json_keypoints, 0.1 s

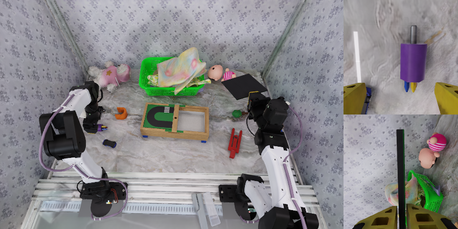R 333 -321 276, 98 3 -20, -19 -14 -97, 6. L 292 392 83, -3 23 -97, 100 3 -2, 70. Camera -171 -8 869, 56 2 -83, 3 -100 -1
{"right": {"points": [215.8, -324.9, 300.1, 335.9, -319.6, 288.8, 330.9, -323.3, 263.8]}, "left": {"points": [294.8, 364.8, 199.3, 336.5, 393.4, 81.7, 247.0, 391.0, 83.4]}}

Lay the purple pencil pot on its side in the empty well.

{"right": {"points": [216.0, -324.9, 299.8, 335.5, -320.0, 285.7, 331.7, -322.8, 266.3]}, "left": {"points": [303.8, 372.6, 201.8, 348.9, 394.2, 83.8, 258.9, 393.3, 83.5]}}
